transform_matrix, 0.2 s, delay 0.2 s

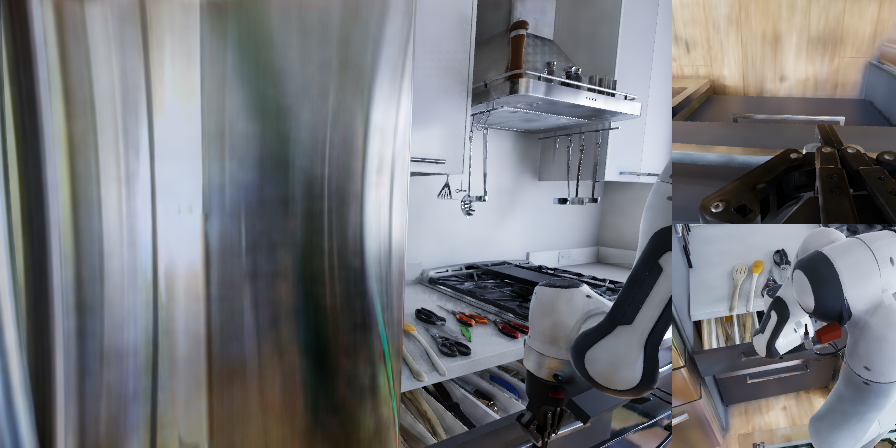R 383 132 -75, 5 -2 -100, -8 100 -2, 0. Camera -43 724 427, 94 -33 -10, -33 -94 2
matrix: -0.996 -0.078 0.050 0.383 -0.079 0.997 -0.019 0.132 -0.049 -0.023 -0.999 -0.075; gripper: 0.000

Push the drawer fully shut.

matrix: -0.983 -0.086 0.160 0.469 -0.084 0.996 0.024 0.137 -0.161 0.010 -0.987 -0.077
